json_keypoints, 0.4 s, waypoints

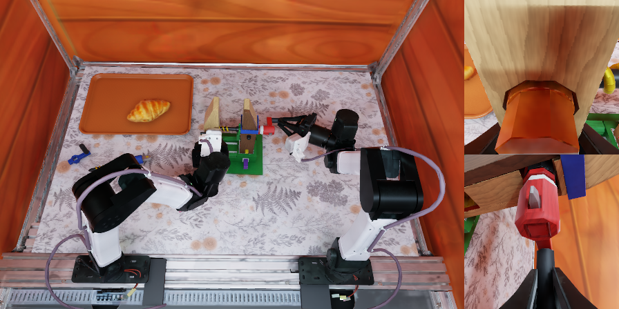R 401 -164 151, 49 86 -15, 29 0 96, 14. L 361 43 116, 96 -4 -26, -4 -100 1, 42. Camera -146 5 957, 48 -2 -88, 0 -100 3
{"right": {"points": [342.2, -267.4, 169.5, 396.0, -164.4, 134.8, 405.8, -164.3, 167.2]}, "left": {"points": [244.9, 47.4, 147.6, 359.5, 11.9, 116.3, 361.7, 73.9, 115.8]}}

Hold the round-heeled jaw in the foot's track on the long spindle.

{"right": {"points": [339.8, -269.3, 155.9, 394.1, -165.4, 128.6, 399.8, -165.2, 147.7]}, "left": {"points": [242.9, 47.5, 148.1, 358.5, 33.9, 117.1, 359.1, 53.9, 117.0]}}
